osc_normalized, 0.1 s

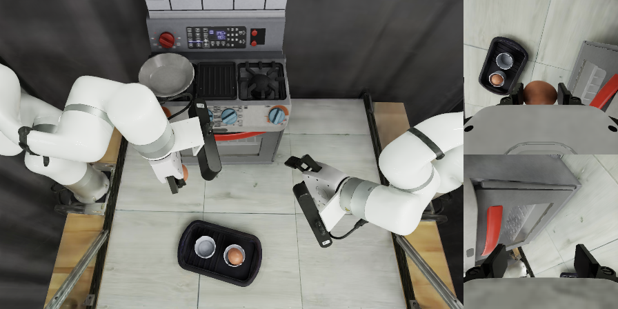R -35 -102 260, 53 54 -65, -45 -47 -76, 81. L -63 195 314, 2 -8 -100, 97 25 -1, 51. Camera -327 63 984, 43 0 -90, 2 -100 1

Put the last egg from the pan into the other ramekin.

[0.000, 0.000, 0.000, 0.000, 0.000, 0.000, -0.83, -0.089, -0.043, -0.139, -0.019, 0.006, 0.015, 0.00]
